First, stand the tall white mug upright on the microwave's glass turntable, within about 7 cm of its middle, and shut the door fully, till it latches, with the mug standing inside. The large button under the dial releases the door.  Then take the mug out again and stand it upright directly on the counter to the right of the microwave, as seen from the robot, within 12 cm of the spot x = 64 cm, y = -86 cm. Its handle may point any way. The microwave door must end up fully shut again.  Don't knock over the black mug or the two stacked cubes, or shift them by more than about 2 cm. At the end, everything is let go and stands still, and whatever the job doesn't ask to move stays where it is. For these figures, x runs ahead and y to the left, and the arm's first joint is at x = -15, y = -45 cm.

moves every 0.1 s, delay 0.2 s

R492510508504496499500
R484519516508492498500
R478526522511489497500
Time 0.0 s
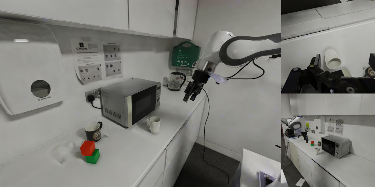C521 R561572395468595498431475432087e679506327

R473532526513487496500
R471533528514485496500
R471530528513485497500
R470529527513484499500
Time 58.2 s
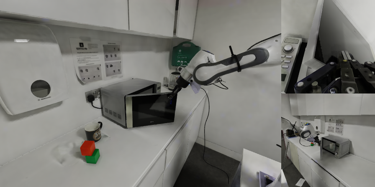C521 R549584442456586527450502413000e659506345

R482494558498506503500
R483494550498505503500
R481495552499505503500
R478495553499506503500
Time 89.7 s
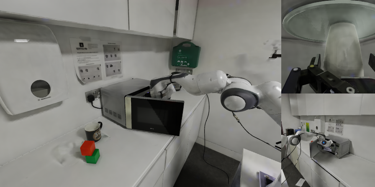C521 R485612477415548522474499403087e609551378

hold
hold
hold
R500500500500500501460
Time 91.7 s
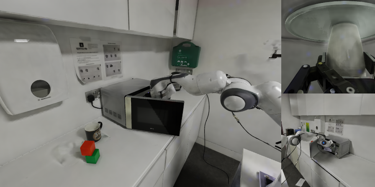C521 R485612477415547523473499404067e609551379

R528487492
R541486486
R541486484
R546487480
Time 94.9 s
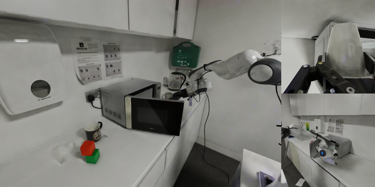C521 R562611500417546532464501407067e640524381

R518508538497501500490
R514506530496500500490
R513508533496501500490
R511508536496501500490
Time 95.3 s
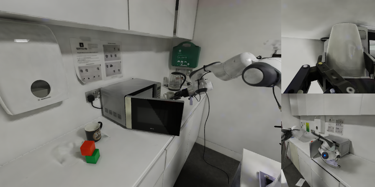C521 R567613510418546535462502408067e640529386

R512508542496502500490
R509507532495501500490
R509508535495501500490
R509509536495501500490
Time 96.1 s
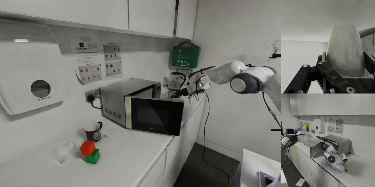C521 R574618530420545540456502410067e639542397

R501514517495499499490
R500512514495499499490
R500510511496499500490
R500509508496498500490
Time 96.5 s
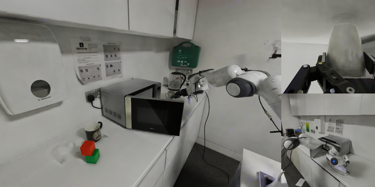C521 R575622536421545541455502411067e639548401

R500508505496498500490
R500507503496498500490
R500507502496498500490
R499506501496498500490
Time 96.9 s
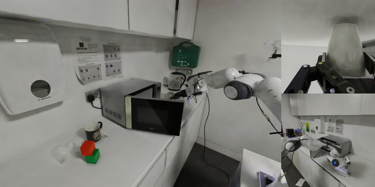C521 R575625538421546541455502411067e638551403

R499503500496498500490
R500502499496499500490
R500502498495499500490
R500502498495499500490
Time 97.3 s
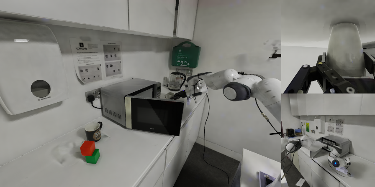C521 R574626538421546541455502411067e638553404

R500502498495499500490
R501502498496498500490
R501502499497499500490
R501502499
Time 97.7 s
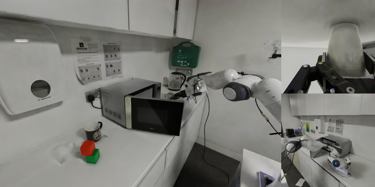C521 R574626538421546539455500410067e638553404

R501502499
R501502499
R501502499
R501503499
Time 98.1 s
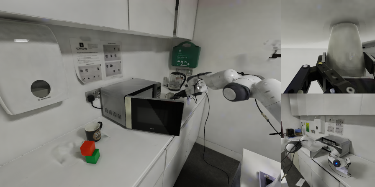C521 R574626538420547538456498410067e638554405

R501502499
R501502499
R501502499
R501502499
R501502499
R501502499
R501502499
R501502499
R501502499
R501502499
R501502499
R501502499
R501502499
R500502499500500499520
R501502499500500499520
R501502499500500499520
R499499500500500500514
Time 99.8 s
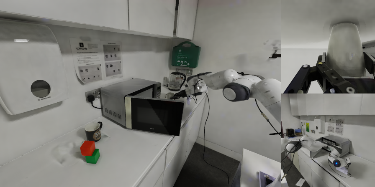C521 R575627538420547538456498410073e638554405

R497494501501500501505
R496491501
R496491501
R497492502
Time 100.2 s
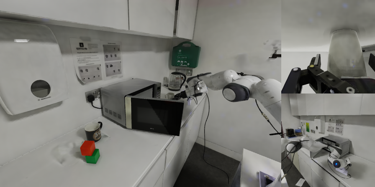C521 R575629538421548538456498410087e638554405

R499493502
R500495501
R500497501
hold
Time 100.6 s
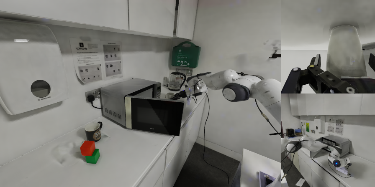C521 R574627538421547538456499410087e638554405

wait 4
R514496494
R526491488
R531489484
R534479470500499499494
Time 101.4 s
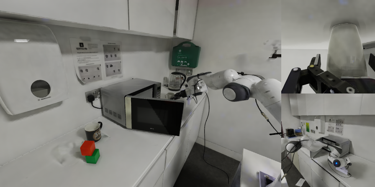C521 R576626538421547539455498410087e639552404

R532470457499498498494
R514462441498498496480
R498456429497498494486
R483455421496498492473
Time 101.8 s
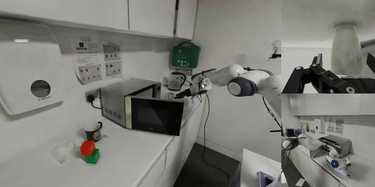C521 R586620533422548540453499412080e642542398

R485470436496499493482
R485472437495500492486
R487472437494500492478
R486467434494500491486
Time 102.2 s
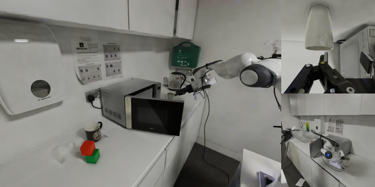C521 R579606516423552538455500411053e643527385

R482461430494501491474
R481457428495501491485
R481457427495501491475
R482459427495501491483
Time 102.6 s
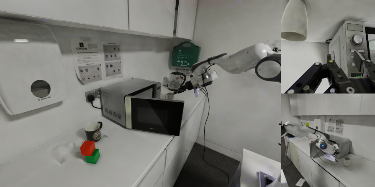C521 R571595499428559536455499411031e646517372

R486467434495501492483
R488474441496501493492
R490480448497501494493
R495487462498501495500
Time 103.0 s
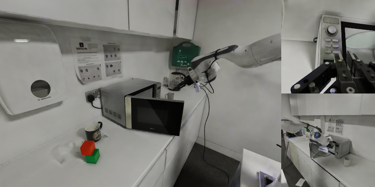C521 R564583481432566533456499410005e652510359

R494488463498501496496
R492488462498501495500
R489486458498500495500
R490488464499500496500
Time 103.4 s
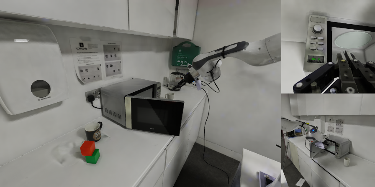C521 R561579470435569531456499410001e658507352

R490488463499500496500
R491489462499500496500
R489488458499500495498
R491490464499500496498
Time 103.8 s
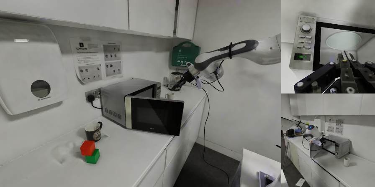C521 R556575459437572529457499410001e662506347

R490490463499500496498
R490491461498500496498
R489491457498499496498
R492493464498499496498
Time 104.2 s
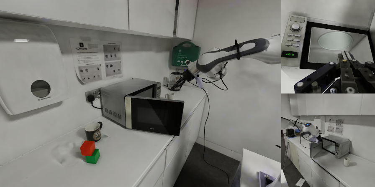C521 R552571448439574528458499409001e665505342

R493492462498499495498
R492492461498499495498
R490491457497499494498
R493493465498500495498
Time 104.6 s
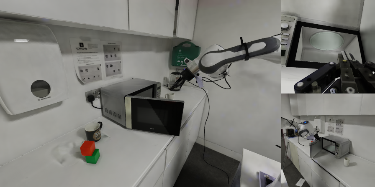C521 R547568437440576526460499408001e667505338

R494494464498500495498
R494496463498501494498
R493497458498501494498
R495498466499501494498
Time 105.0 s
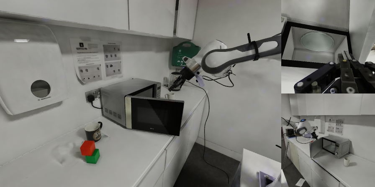C521 R543565425442578523462498408001e669505335

R497501465499501494498
R498504464498502494498
R496505459498502493498
R498504467499502494498
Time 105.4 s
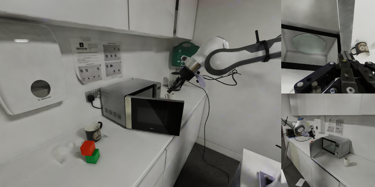C521 R539565413444580521462498407001e671505332

R498512469499502494498
R499521472499502494498
R500524476499502494498
R503532490500502495498
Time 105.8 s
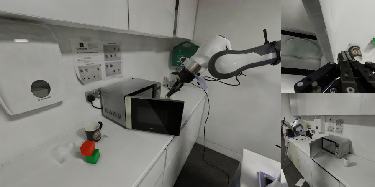C521 R536567402447583519462497407001e671505330

R506537504501502497498
R506537512501503499498
R509529527502503499498
R511519538502503499498
